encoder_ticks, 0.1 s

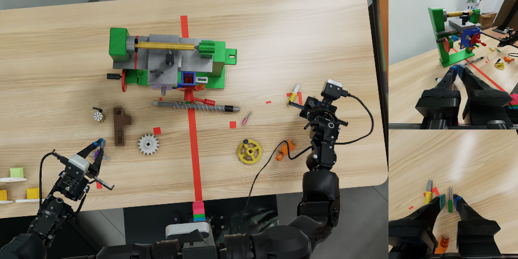R joints 19 31 -8 47 43 -5 -37, 339 -355 35, 47 -14 -87, -42 -90 -8, 14. L joints 7 -87 49 99 -58 -9 -40, 268 217 227, 78 -57 -26, -59 -81 0, 0. Camera 175 0 1470, 8 -1 -100, -9 -100 0
2260,2405,1956,2580,2535,1993,1623,14,2123,1061,2609,3180,1387,1945,1592,0

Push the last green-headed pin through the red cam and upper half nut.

2290,2394,1945,2518,2526,2020,1647,15,2123,1061,2609,3180,1387,1945,1592,0
